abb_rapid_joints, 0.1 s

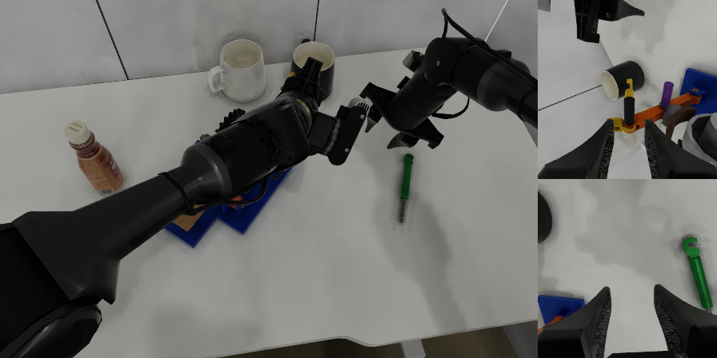R joints 6 117 -87 10 50 42, 449 -218 86, 22 17 -96, -60 -75 -27, 41. L joints -50 119 -99 44 37 45, 434 -68 195, 72 -25 -65, -53 41 -74, 28. Camera 24 15 687, 50 -4 -86, -8 -100 0
T_ROB_R: MoveAbsJ [6.0,116.9,-87.1,9.6,50.5,41.6], vmax, fine, tool0;
T_ROB_R: g_MoveTo 40.7;
T_ROB_L: MoveAbsJ [-50.3,118.9,-99.3,44.2,36.6,45.0], vmax, fine, tool0;
T_ROB_L: g_MoveTo 28.3;

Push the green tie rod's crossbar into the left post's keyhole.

T_ROB_R: MoveAbsJ [6.7,113.7,-80.1,1.2,46.4,39.7], vmax, fine, tool0;
T_ROB_R: g_MoveTo 43.8;
T_ROB_L: g_MoveTo 28.5;
